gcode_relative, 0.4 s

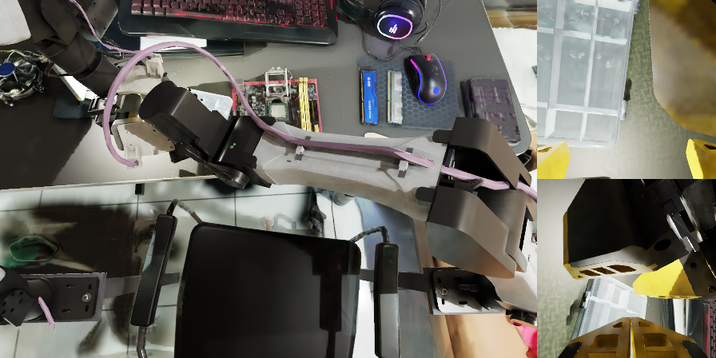R 310 183 97, 56 64 -52, 65 4 76, 0. L 333 226 64, -13 -34 -93, -99 8 11, 75. Camera 53 -1 559, 28 -1 -96, -2 -100 1

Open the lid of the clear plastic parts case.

T1 G91 G1 X-0.2 Y-0.3 Z1.6 A0.2 B0.1 C0.5 S0.0
T2 G91 G1 X0.4 Y0.0 Z-0.4 A0.1 B-0.1 C-0.3 S74.4
